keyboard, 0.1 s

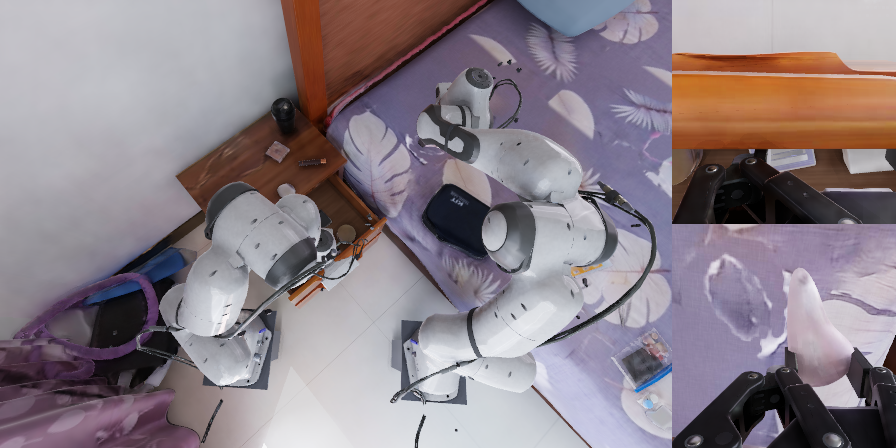R 317 994 633, -10 99 13, -69 3 -73, 44. L -37 1238 246, -1 100 -1, -76 -2 -65, 89. Camera 1163, 1 95 31, 100 -1 0

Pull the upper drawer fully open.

R> x40
